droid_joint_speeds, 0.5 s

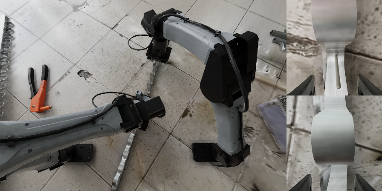R joints 30 139 119 -66 5 48, 431 -80 24, 11 -4 -99, -32 -95 0, 46. L joints -66 103 62 -45 -4 -47, 137 19 21, 9 -5 -100, -33 -94 2, 46. Camera 79 -11 547, 30 1 -95, 0 -100 -1

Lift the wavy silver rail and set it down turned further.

[0.00, 0.00, 0.00, 0.00, 0.00, 0.00, 0.53, 0.00, 0.00, 0.00, 0.00, 0.00, 0.00, 0.53]
